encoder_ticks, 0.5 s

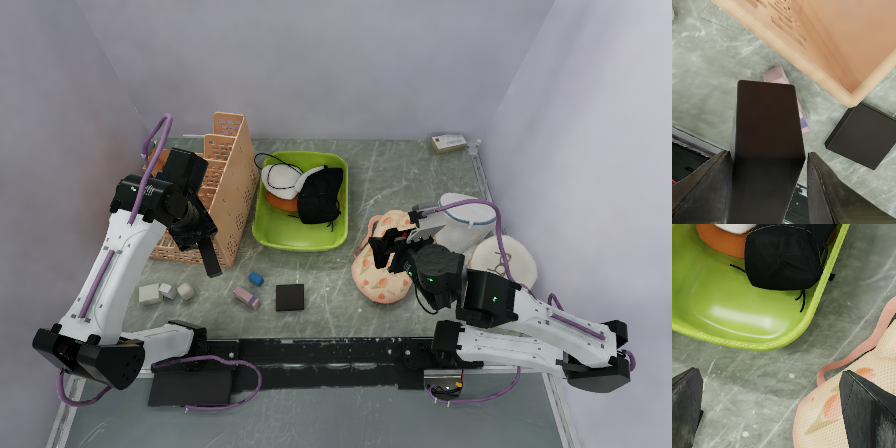R joints 70 38 49 -31 45 27, 179 -135 298, 90 37 -23, 33 -92 -21, 60. L joints -17 69 83 -85 -14 -47, 200 261 253, 37 14 -92, 53 -84 9, 33. Camera -188 1 957, 52 -4 -85, -2 -100 4
2839,2482,2600,1699,2555,2353,60,1859,2831,2988,1080,1894,1510,33

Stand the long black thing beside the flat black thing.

2978,2637,2598,1624,2667,2557,60,1674,2903,2971,1101,1884,1375,0
